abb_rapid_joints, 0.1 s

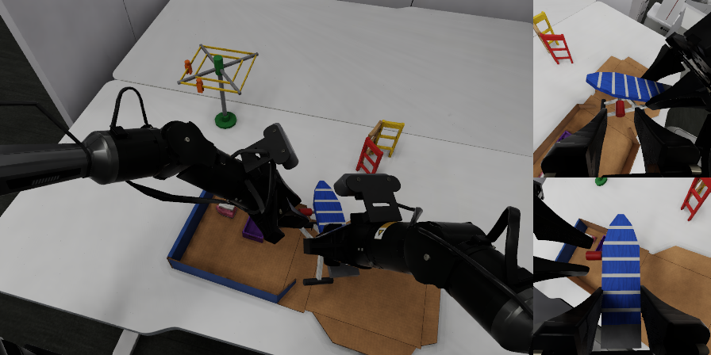R joints 29 83 -49 17 31 -2, 285 -98 169, 37 43 -83, 41 -87 -27, 46. L joints -33 100 -66 -55 34 63, 312 -28 183, 20 -70 -69, -88 -44 19, 37. Camera 5 -61 689, 57 15 -81, 25 -97 0
T_ROB_R: MoveAbsJ [29.4,83.2,-49.3,17.3,30.5,-1.5], vmax, fine, tool0;
T_ROB_R: g_MoveTo 45.8;
T_ROB_L: MoveAbsJ [-33.4,100.5,-66.3,-55.5,34.4,63.1], vmax, fine, tool0;
T_ROB_L: g_MoveTo 37.0;

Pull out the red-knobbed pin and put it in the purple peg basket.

T_ROB_R: g_MoveTo 34.5;
T_ROB_L: MoveAbsJ [-34.0,101.4,-67.0,-56.3,33.5,63.9], vmax, fine, tool0;
T_ROB_L: g_MoveTo 35.9;
